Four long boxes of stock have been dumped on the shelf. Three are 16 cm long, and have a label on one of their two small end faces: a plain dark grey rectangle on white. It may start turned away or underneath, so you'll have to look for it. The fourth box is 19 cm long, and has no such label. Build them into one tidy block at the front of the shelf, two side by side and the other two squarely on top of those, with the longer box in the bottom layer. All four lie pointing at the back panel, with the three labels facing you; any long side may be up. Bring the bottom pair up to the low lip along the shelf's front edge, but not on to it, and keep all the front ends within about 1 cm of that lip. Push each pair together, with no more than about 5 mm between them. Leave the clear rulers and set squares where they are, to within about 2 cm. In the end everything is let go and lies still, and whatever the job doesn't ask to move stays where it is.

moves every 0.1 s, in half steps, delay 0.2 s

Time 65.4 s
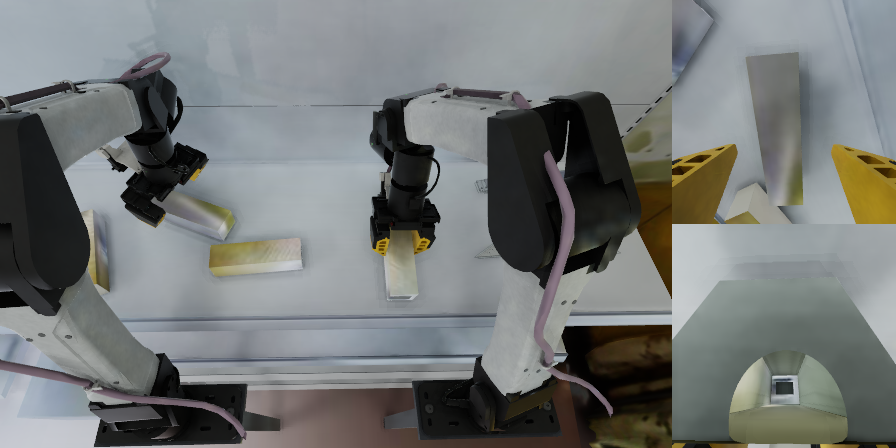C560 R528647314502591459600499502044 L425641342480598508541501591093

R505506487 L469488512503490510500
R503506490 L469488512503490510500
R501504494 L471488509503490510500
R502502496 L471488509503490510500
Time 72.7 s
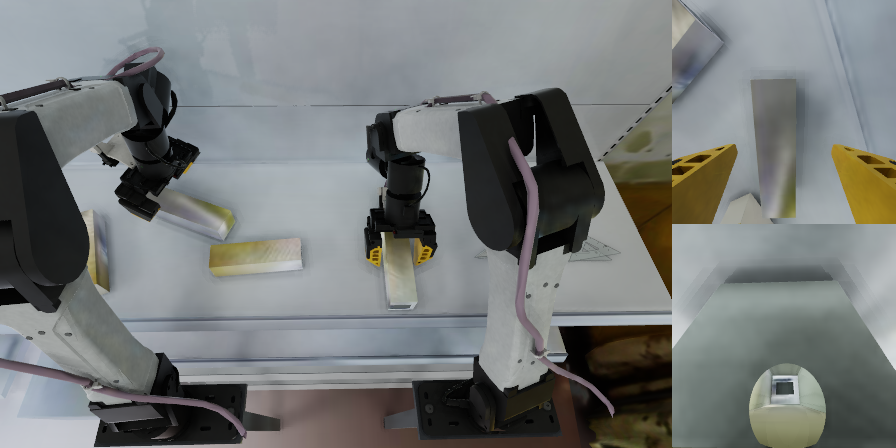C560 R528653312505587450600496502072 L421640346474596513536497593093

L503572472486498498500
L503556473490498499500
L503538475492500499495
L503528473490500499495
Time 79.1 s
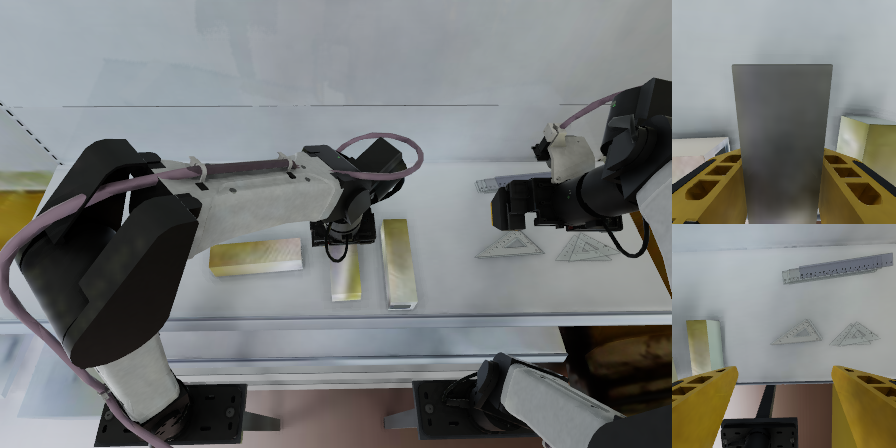C560 R575621319505593536600496497092 L500645327500595531600498508047

R505496507508496503500 L517516486498510498500
R501498506506496503500 L517510488498510498500
R499498506504496504500 L515504488498510498500
R497498506502496504500 L517500488500510496500
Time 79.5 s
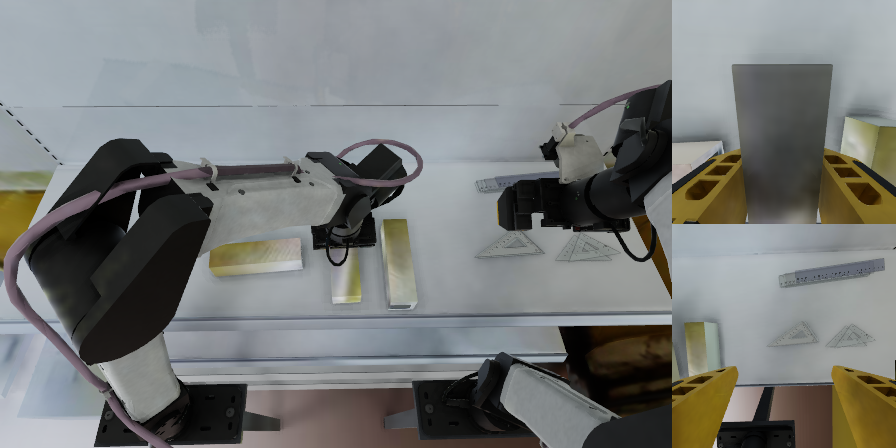C560 R577621319505592538600496497092 L501648327500595531600498508047

R499498506502496504500 L517500488500510496500
R499498506504496504500 L515498488500508496500
R499498506 L517496488500508498500
R497498506 L517496488500508496500
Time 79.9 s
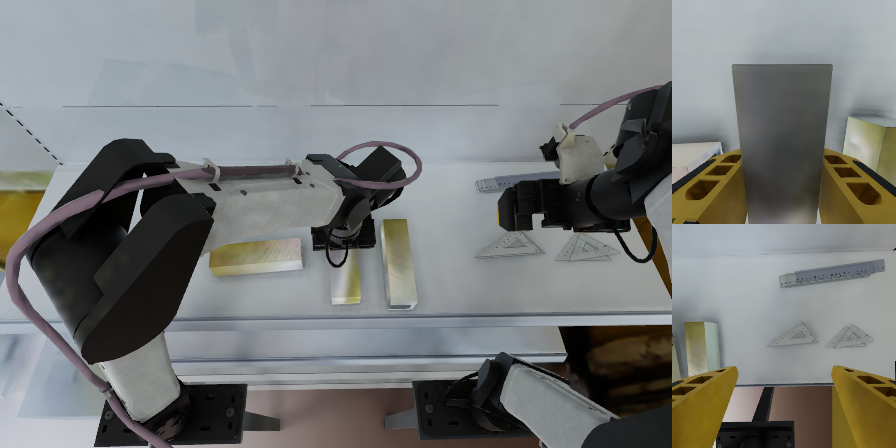C560 R577621319505592539600496497092 L501649327500595531600498507047

R497498506 L517496490500508496500
R497498506 L517496490500508496500
R497498506 L517496490500508496500
R497498506 L517496490500508496500
R497498506 L517496490500508496500
R497498506 L517496490500508496500
R498500504 L513496490500508498500
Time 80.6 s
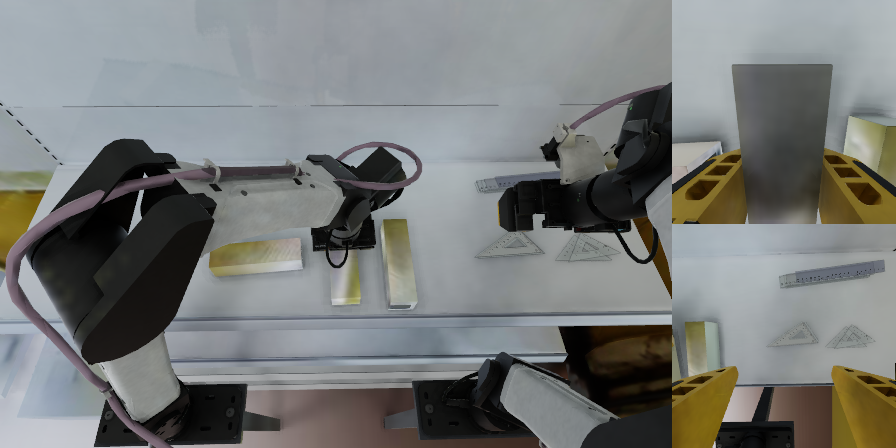C560 R577621319505592539600496497092 L501649326500595531600498507047

L507496495500506498500
L504496498
L504494500
L502494500
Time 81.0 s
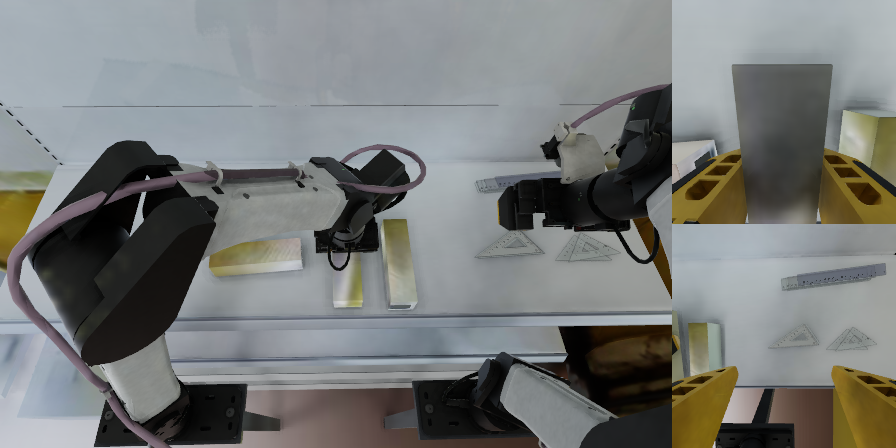C560 R577620319503591540600497498092 L502649325501595530600497504047

L502494500
L502494500
L502494500
L502494500
L502494500
L502494500
L502494502
L504492502
L502498500498500500500
L502504500496500502500
L500510500494498503500
L500516500493498505500
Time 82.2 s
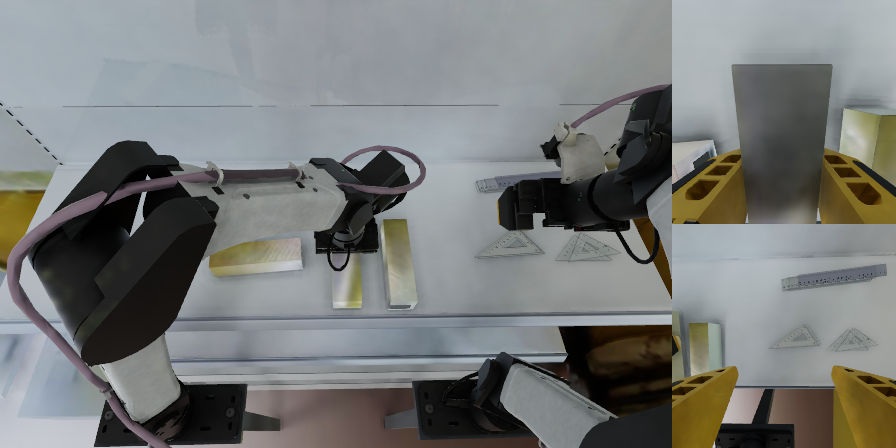C560 R577620319503591541600497499092 L502649325502596530600497504047

L500520502493498505500
L500520504493498505500
L503516506494498505500
L501514508496498504500
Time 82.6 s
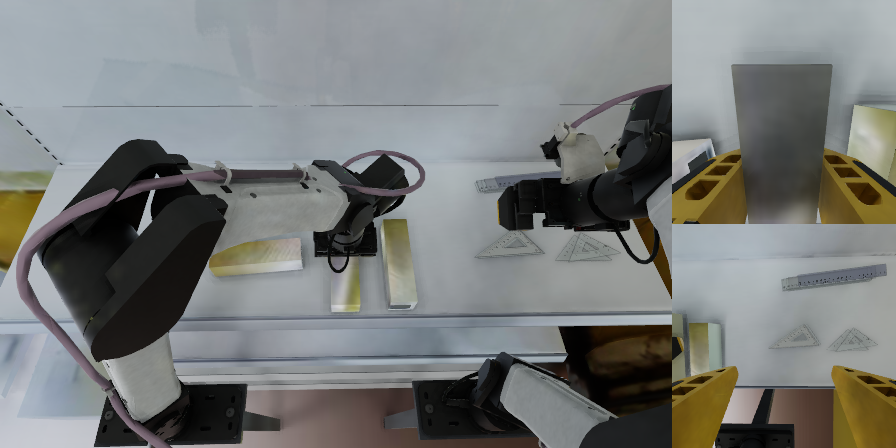C560 R577620319503591541600497499092 L501652324500596526600499503047

L503510508
L501512508496498504500
L501518506496498504500
L498522504495498507500
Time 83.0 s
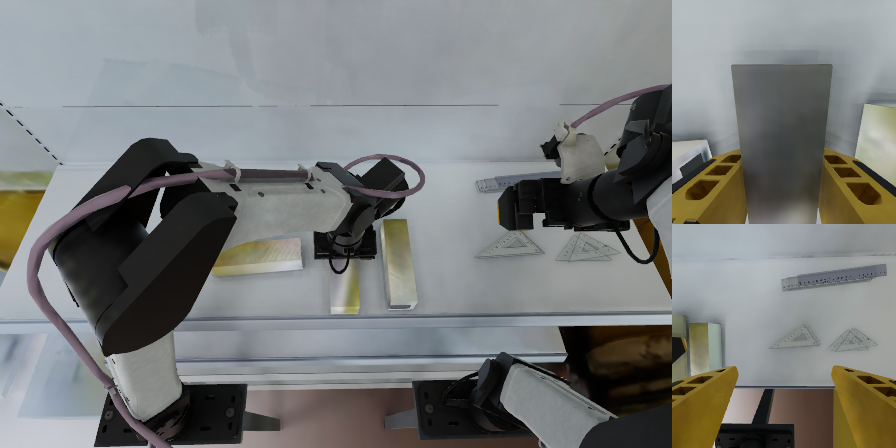C560 R577620319503591541600497499092 L501653323498597525600501503047

L500500500500500500500
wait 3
L503488506502498498500
L508474513506498495500
L508474513506498495500
L508474513506498495500
L508474513506498495500
L508474513506498495500
L508474513506498495500
L508478513506498495500
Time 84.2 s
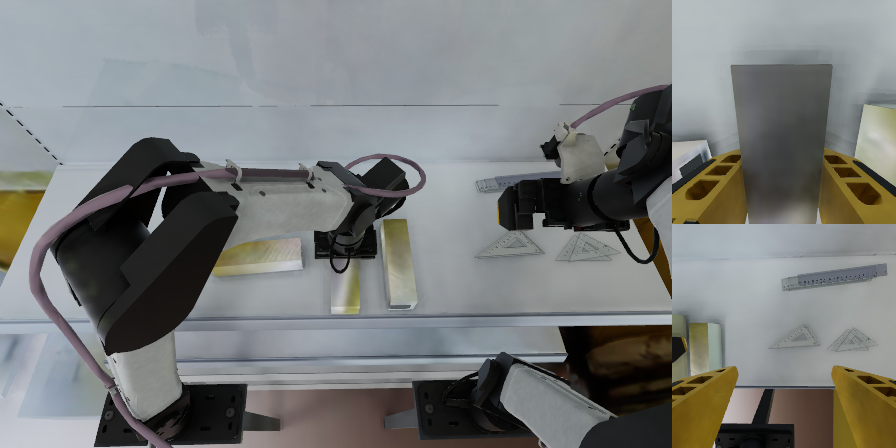C560 R577620320503591540600497499092 L501653324498597525600501503047

L503486510
L498496504
hold
hold
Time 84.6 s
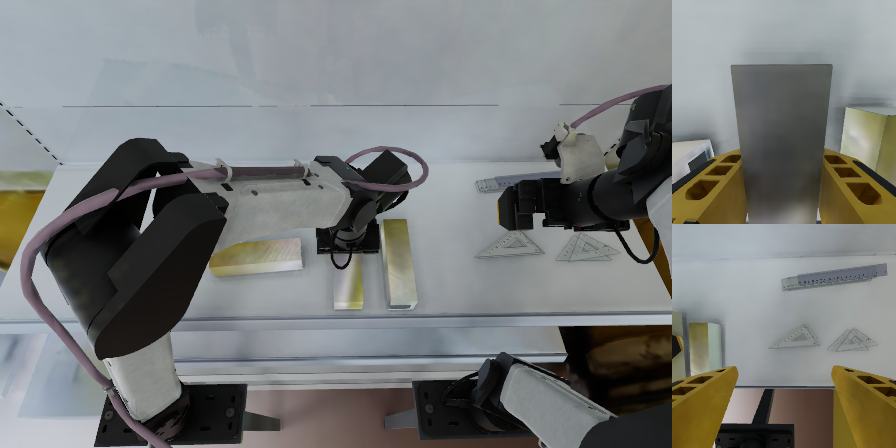C560 R577620320503591540600497499092 L503650325501596527600499503047

L496506500498498502500
L494512501496498504500
L494518499494498505500
L494520499494500505500
L494526497495500507500
L491532495493500507500
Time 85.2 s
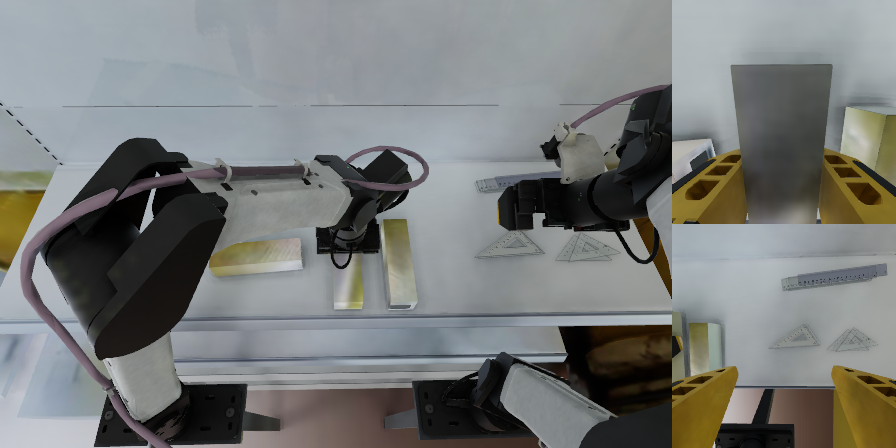C560 R577620320503591540600497499092 L503650325500596527600499503047

L491538495491500509500
L491538495491500509500
L489542493491500509500
L487544491491500509500
L487548491489500511500
L487548491489500511500
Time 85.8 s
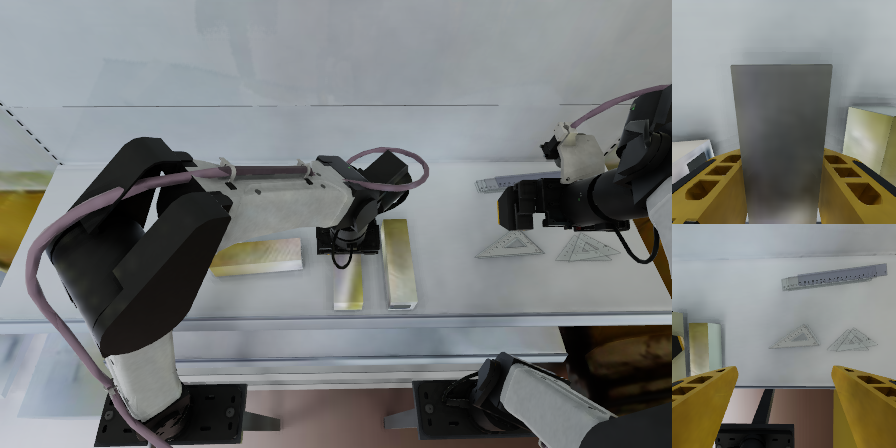C560 R577620320503591540600497499092 L503651325499597526600500503047

L487548491489500511500
L487546491491500511500
L487546489489500511500
L487544491491500511500
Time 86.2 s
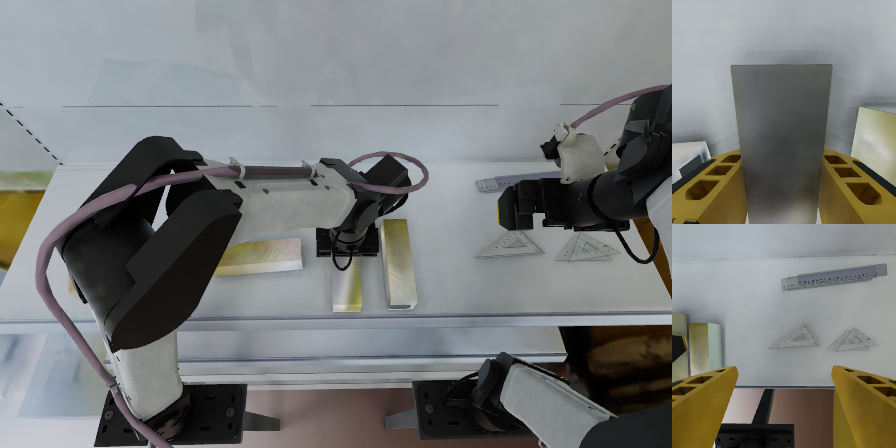C560 R577620320503591540600497499092 L502653324498597524600502503047

L487544491491500509500
L500500500500500500500
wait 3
L500502500500500500524
L500502500500500500524
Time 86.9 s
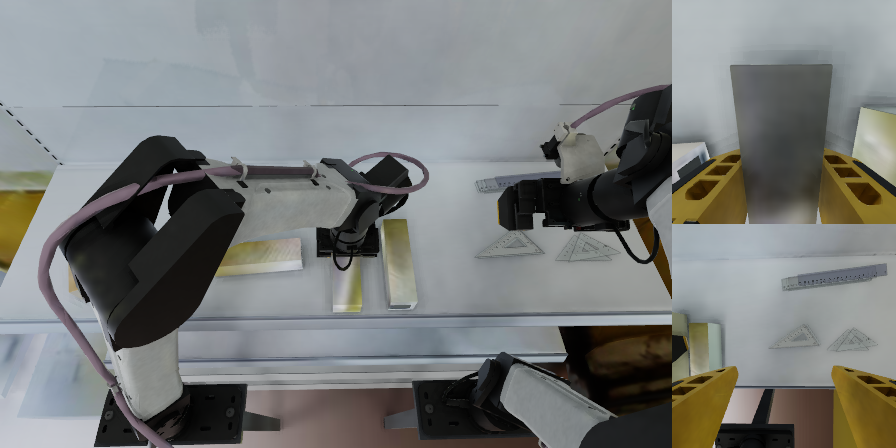C560 R577620320503591540600497499092 L502653324497597524600502503047

L500502500500500500513
hold
hold
hold
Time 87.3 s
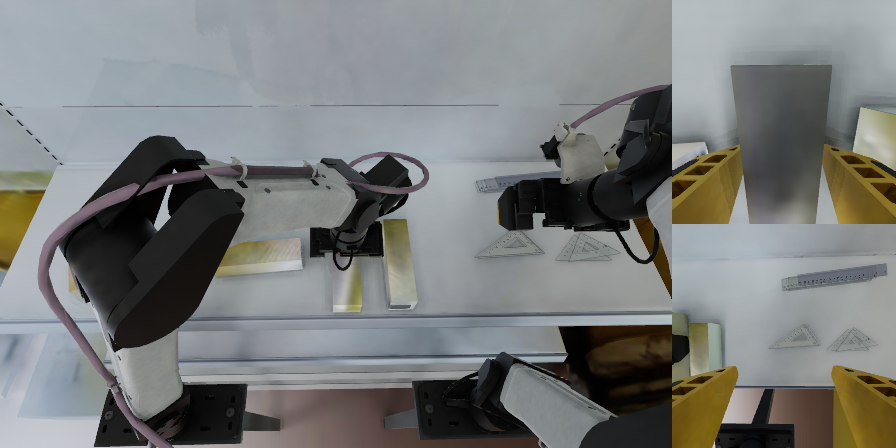C560 R577621319503591540600497499092 L502653324497597524600502503070

R484502500500494500500 L502488502502500498500
R466504500500486500500 L504474504505500493500
R441508499500476500500 L507450507511500489500
R421508499502468502500 L509434509513500486500
R411506498506464501500 L503432508513500486500
R407502498508462501500 L494436505509500489500
R423498499506468501500 L490452503505500493500
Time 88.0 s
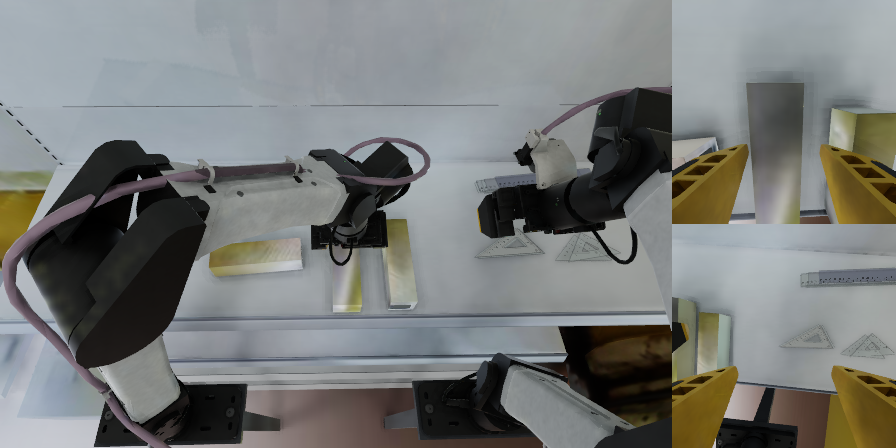C560 R569624319497592538599499511092 L504645326504595530600494503070

R423500497506470503500 L468464504500498496524
R419502497506468503500 L448470506494496497524
R427502494504472504500 L446478504492496499511
R431500496504474504500 L437492499490498499500
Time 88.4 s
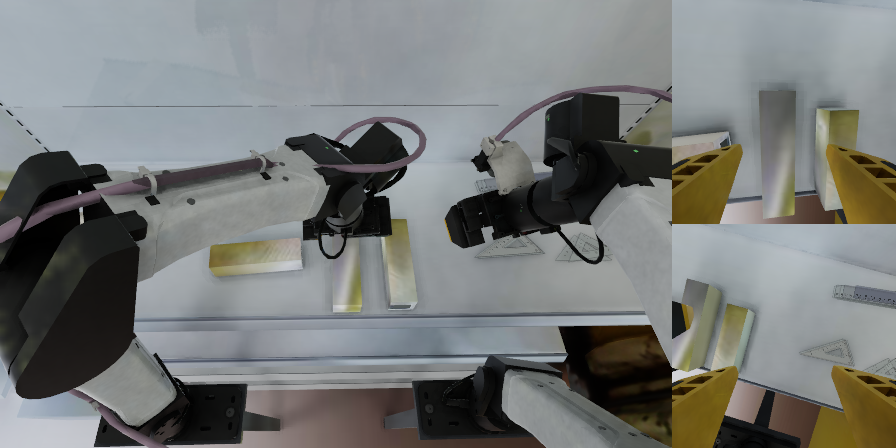C560 R557625320490592539596498530092 L502635327509594534599489504088

R431500496504474504500 L427508492484498502500
R427504494504472504500 L408518488480498502500
R449502494502482504500 L434522485482500502500
R449506494500482504500 L436524483482502502500
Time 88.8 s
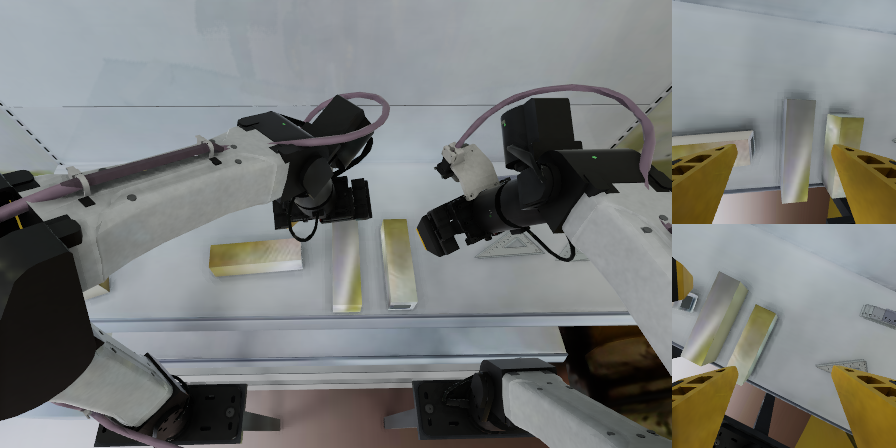C560 R546627320483591538589498545092 L491630329509594533599487509093

R441506495500480504500 L429526482480502502500
R429510494498474504500 L409526482478498502500
R445510492498480502500 L432522484482500502500
R445510492498480502500 L435522481482502500500
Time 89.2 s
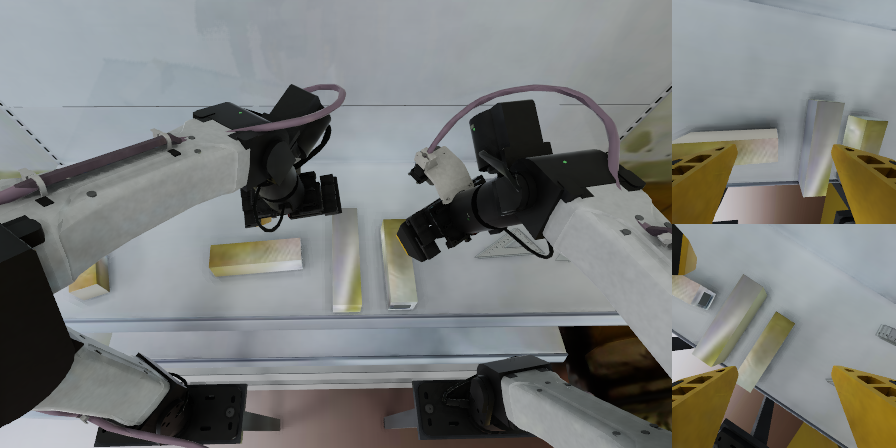C560 R538628320477590538583498556092 L480630329508596527598488513093

R441508493500478504500 L429524480480502500500
R431510494498474504500 L413526482478500501500
R447508492498480502500 L436524483482502500500
R445506492498480502500 L439522481482504498500
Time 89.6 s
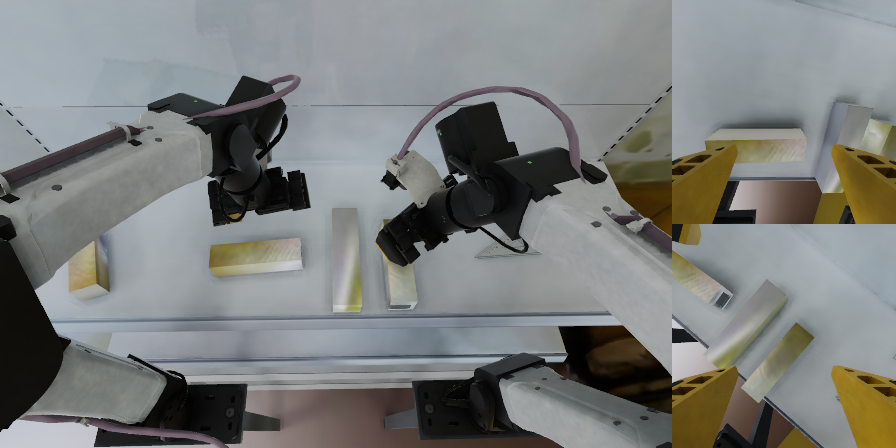C560 R529629320472590535576498566092 L467630329506597522598490517093

R437502495502476504500 L433522479480502498500
R429502496502472504500 L417520481480500498500
R443496496502478504500 L440518487484502498500
R441492499502476504500 L443518490483504496500
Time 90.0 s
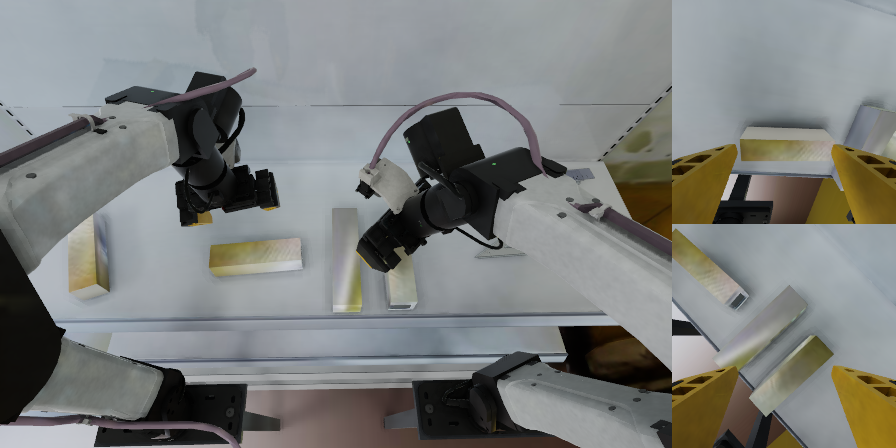C560 R521632319468590530568499574092 L455631329505599515597492521093

R432488504507472505500 L437516493483502496500
R420488505507468507500 L421516497481500496500
R436484505507474507500 L443520498483502496500
R436484503507474505500 L445522498483504496500
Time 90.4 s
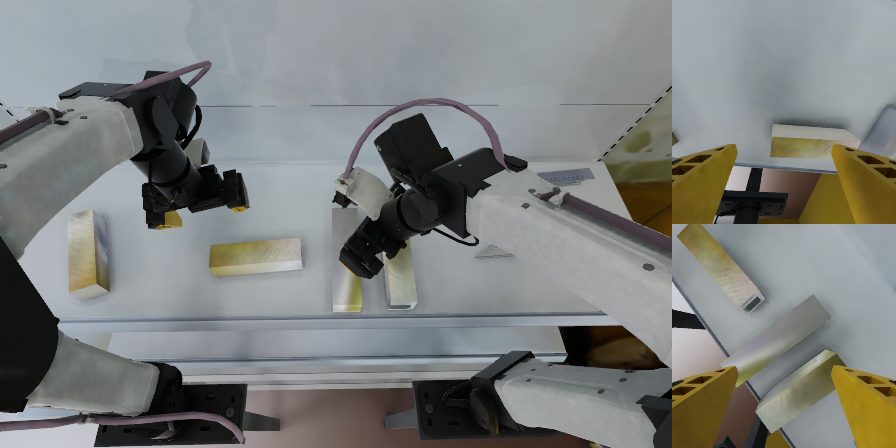C560 R513635318465590525558500581092 L443630327504599510597493525093

R428484504507472507500 L437522499481502494500
R418486503507468507500 L421522499479500494500
R436484503507474505500 L441522499483502496500
R434484502507474507500 L443522498483502496500
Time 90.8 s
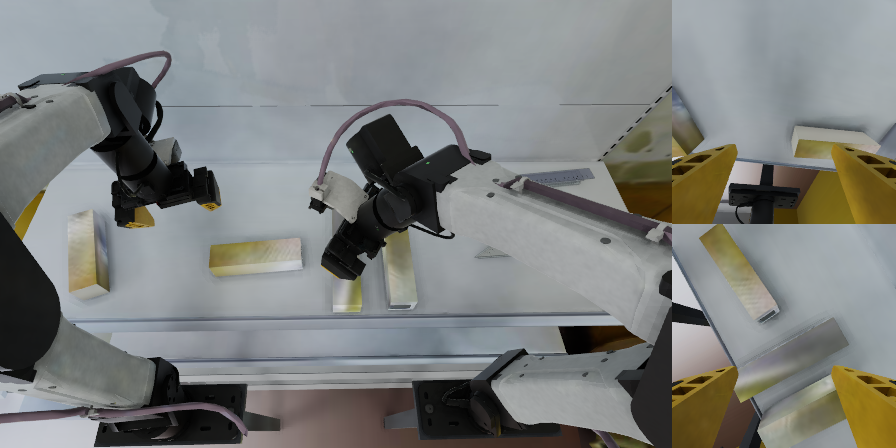C560 R505637318461590521548500588092 L431630328504600504596495527093

R426484502507472507500 L435520497481502496500
R416486502505468507500 L417522499479498496500
R434486500505474507500 L437524497483500496500
R434484502507472507500 L437524497483500496500
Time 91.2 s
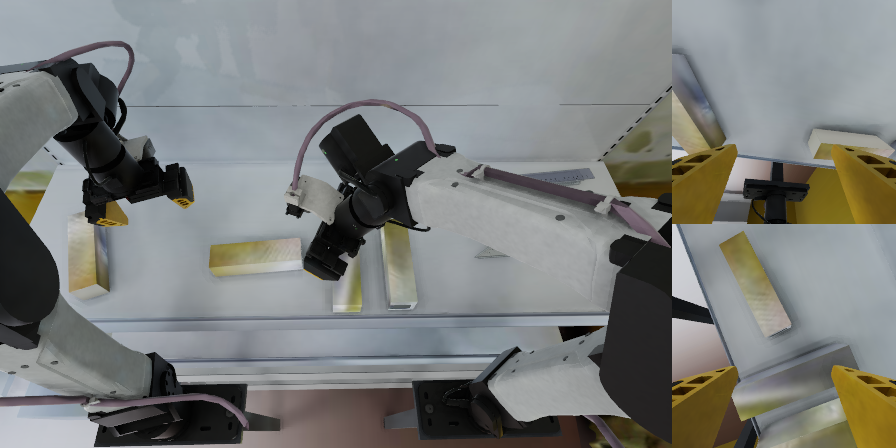C560 R496638319459590516537500593092 L420630328505600499595495530093

R428486500507470507500 L429524494481500496500
R415488500507466507500 L413526496479498496500
R431488496505472507500 L433528494482500498500
R431488498505472507500 L435528493482500498500
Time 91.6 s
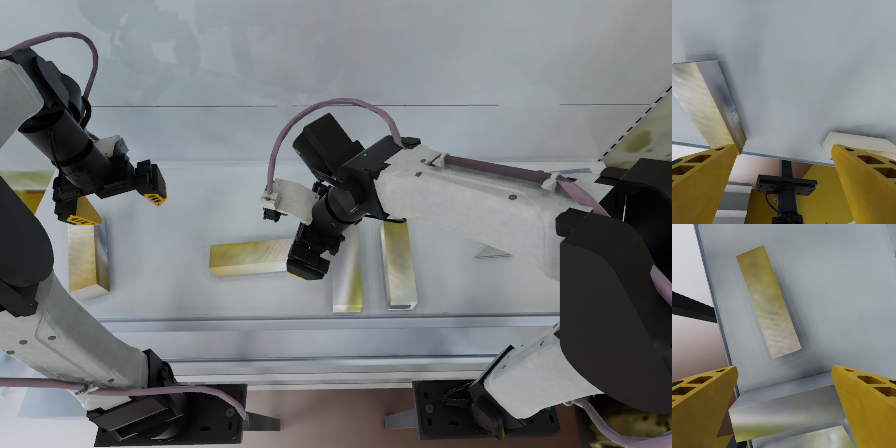C560 R488640319456589511525500597092 L409630329506600494594496533093

R427488498505472507500 L431526494479500496500
R425492496505470507500 L421528495479498496500
R437492493503474508500 L435532493481498496500
R447494492503478508500 L447534492483500496500
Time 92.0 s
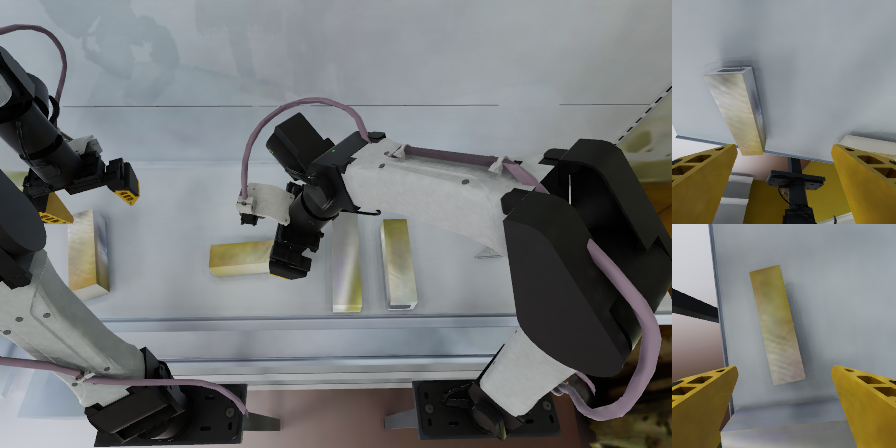C560 R479641320454589506513499599092 L397630329506599488594499535093

R451494494503480506500 L457536493485500496500
R453494493503480506500 L461538492485500496500
R455492495503482506500 L469538489485500494500
R461490492503486506500 L475536489487500493500
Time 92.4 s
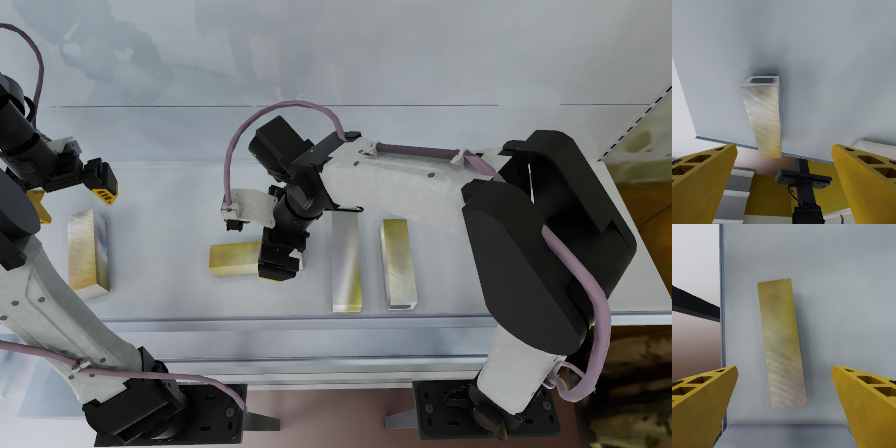C560 R473643320453588502504499600092 L388631330505599484593501537093

R465490492503488506500 L479536490487498493500
R469492491503488506500 L483538490487498493500
R469494495503488506500 L485542490487498493500
R467496496503490506500 L486544487487500493500
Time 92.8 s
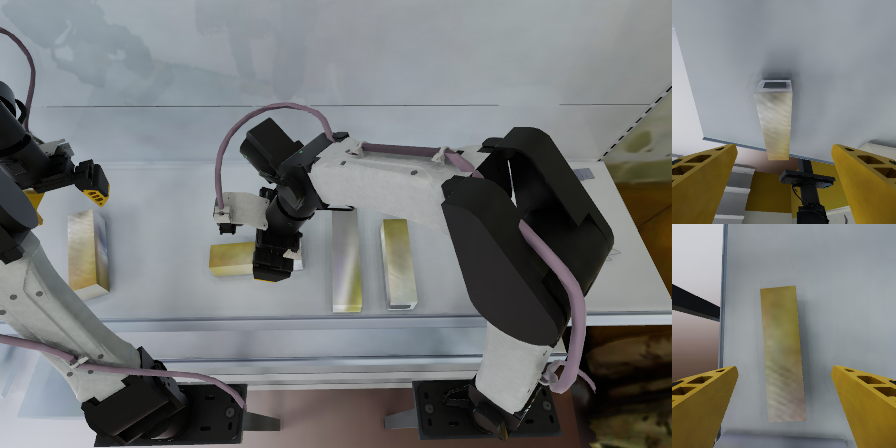C560 R471645320453588500500499600092 L384632330506598482593501537093

R467494496503490506500 L487542489489500493500
R469490495503492506500 L489538491489500495500
R471486495503492506500 L493534491491500495500
R473484497503494508500 L495532493491500495500
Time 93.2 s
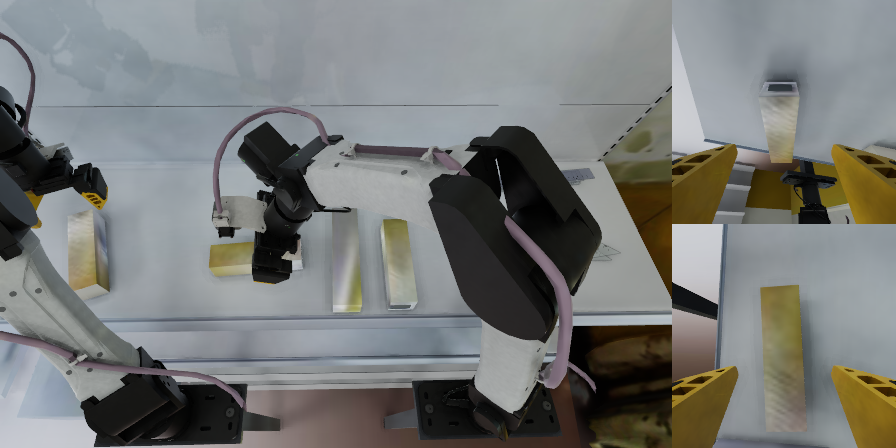C560 R470647319453588499497499600092 L383634329506598481593502538093

R473484497503494508500 L497532490491500493500
R475484495503494506500 L497532490491498493500
R479486494500494504500 L497532492491498495500
R477486495500494504500 L495532493491498495500
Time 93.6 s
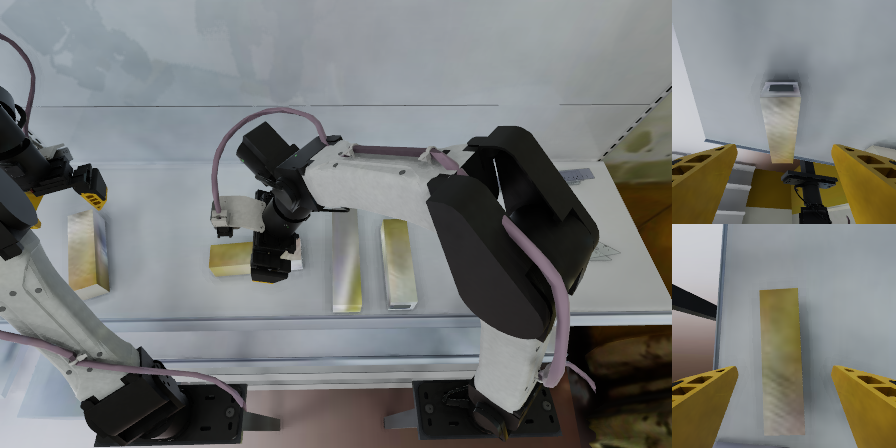C560 R469647320453588500497499600092 L383634329506598480593502537093

R477486495500494504500 L497532490491498495500
R479486494500494504500 L497532490491498493500
R479486492500494504500 L499532490491498493500
R479486492500494504500 L497532490491498493500
R479486492500494504500 L497532490491498493500
R479486492500494504500 L497532492491498495500
R479486492500494504500 L497532492491500495500
R483488494500494504500 L497532492491500493500
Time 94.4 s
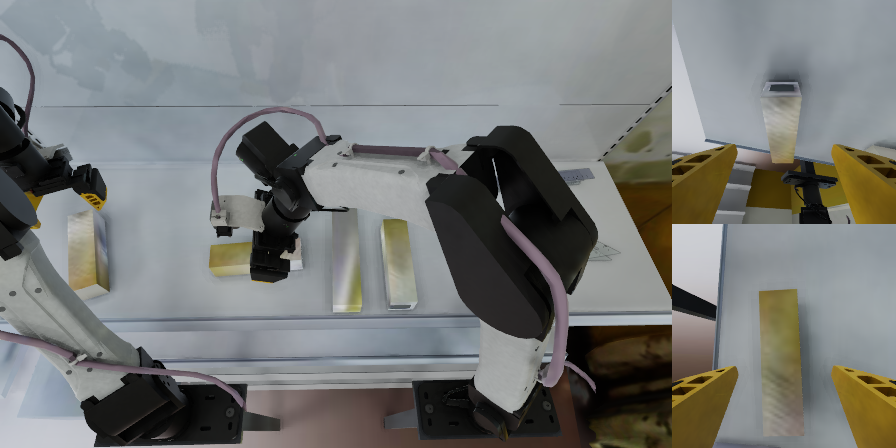C560 R469646320452588500497498600092 L382634329506598480593502537093

R491494495 L499532490491498493500
L497532492491498495500
L497532492491498495500
L499532490491498493500
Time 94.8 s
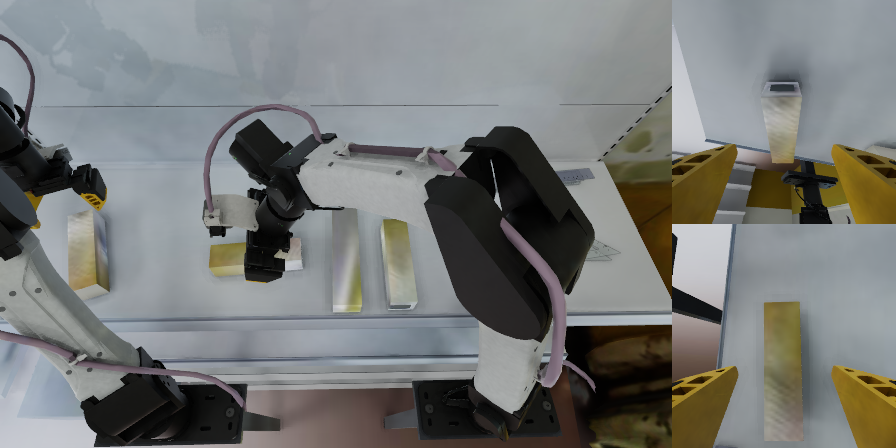C560 R466645319451587499494498600092 L382634329506598480593502537093

L499532490491498493500
L499532490491498493500
L499532492491498493500
L499532492491498493500
L499528494493500495500
L497520494496500496500
L499518494494500497500
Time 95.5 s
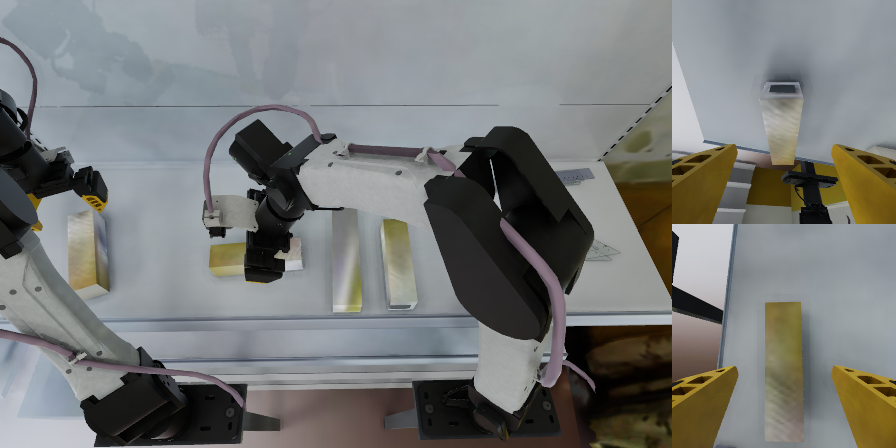C560 R466645319451587499494498600093 L382636329507598479593502537093

L499518494494500497500
R500526500 L497520494496500496500
R498554500 L498520496496500496500
R502572498 L499518494494500497500
R515584486495500494500 L499520494494500497500
R517568486495500494500 L497520494496498496500
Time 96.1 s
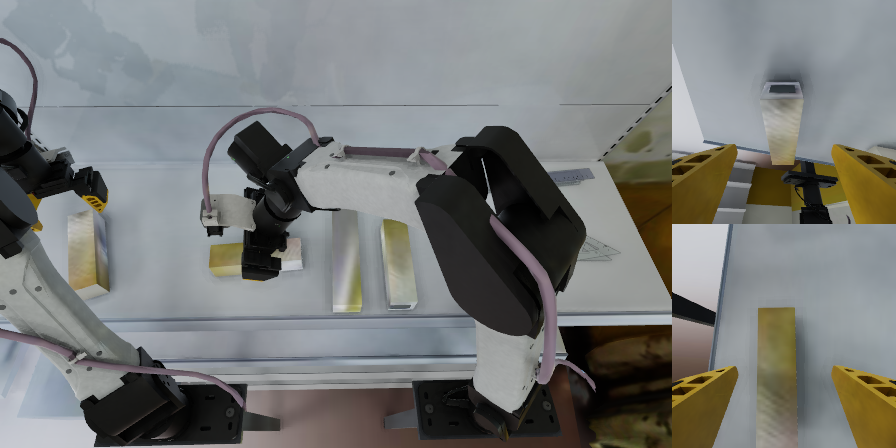C560 R464647321448586501494496600093 L382636329507598479593502537093

R515550486495500494500 L497520494496500496500
R513532488498500496495 L499520494494500497500
R513524490498500496495 L499518494493500495500
R513520490498500496492 L499520494494500497500
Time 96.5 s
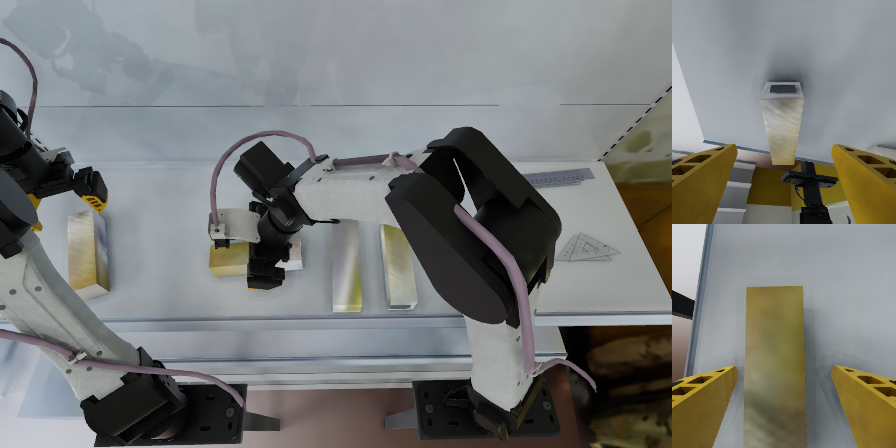C560 R464656320449586500494497600092 L382636329507597479593502537093

R513520490498500496492 L498520496
R513518490498500496492 L500520496496500496500
R513518490498500496492 L499520494496498496500
R513518490498502496492 L499520494493500495500
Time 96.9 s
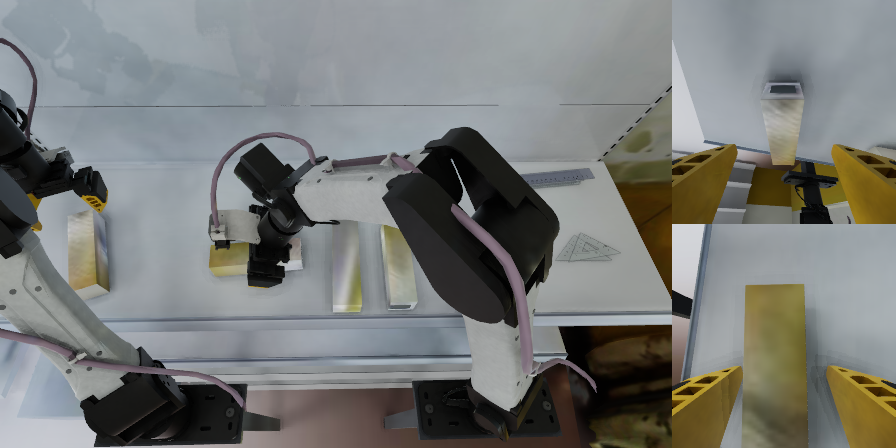C560 R464656320450586499494497600081 L382636329507598479593502537093

R513518490498502496492 L501520492493500495500
R513518490498502496492 L500520496496500496500
R513518490498502496492 L500520496496500496500
R513518490498502496492 L501520494494500497500
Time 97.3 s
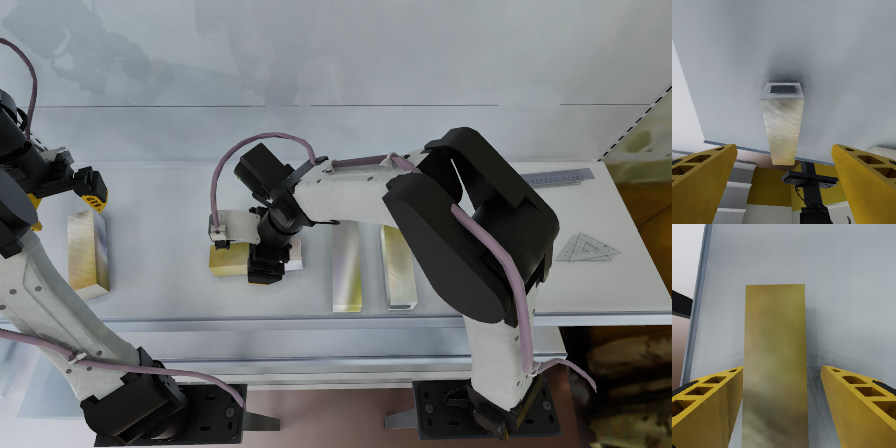C560 R464656320450586499494497600070 L382636329507598479593502537093

R511514493498502498492 L501520492493500495500
R506506497500500498492 L501520494493500495500
R504502500500500500492 L499520494496500496500
R502500502500500500492 L500520496496498496500
